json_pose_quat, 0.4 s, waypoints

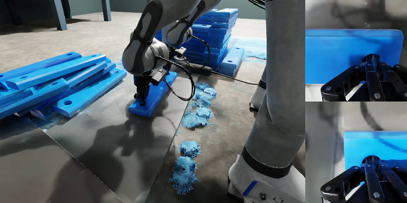R 586 -245 31, 0 0 -100, -18 98 0, 8. L 515 144 31, 0 0 -100, -18 98 0, 8. Camera 94 724 501, 45 -72 -54, -85 -53 0
{"right": {"position": [0.586, -0.245, 0.031], "rotation": [0.000, -0.092, 0.996, 0.000], "gripper": 0.008}, "left": {"position": [0.515, 0.144, 0.031], "rotation": [0.002, 0.092, -0.996, 0.002], "gripper": 0.008}}

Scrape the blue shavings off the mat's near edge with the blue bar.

{"right": {"position": [0.586, -0.245, 0.033], "rotation": [-0.001, -0.092, 0.996, 0.000], "gripper": 0.004}, "left": {"position": [0.514, 0.144, 0.031], "rotation": [0.001, 0.093, -0.996, 0.002], "gripper": 0.004}}
